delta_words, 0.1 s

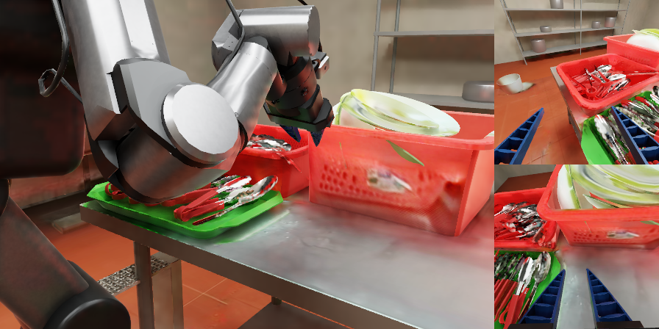R 114 167 810, 30 66 69, 86 13 -49, 33. L -290 149 1154, 85 25 46, 48 -1 -88, 101. Camera 352, 0 26 97, 100 0 0

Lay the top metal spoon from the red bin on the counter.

R left 3 down 2 away 13 ccw 1 tipleft 1 close 1
